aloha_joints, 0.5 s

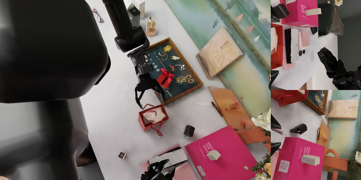R joints 70 -65 -3 -136 -39 -4 -24, 264 -246 204, 80 29 -53, 34 -94 0, 25. L joints 104 138 42 -100 53 -31 -10, 296 -7 202, -4 -94 -35, -100 4 -1, 86. Camera 150 -193 936, 13 36 -93, 94 -34 0
[1.810, 2.401, 0.728, -1.749, 0.922, -0.546, -0.180, 0.80, 1.229, -1.128, -0.051, -2.376, -0.684, -0.069, -0.414, 0.23]

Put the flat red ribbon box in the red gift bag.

[1.439, 2.492, 0.618, -1.903, 0.803, -0.089, -0.236, 0.82, 1.229, -1.128, -0.051, -2.376, -0.684, -0.069, -0.414, 0.24]
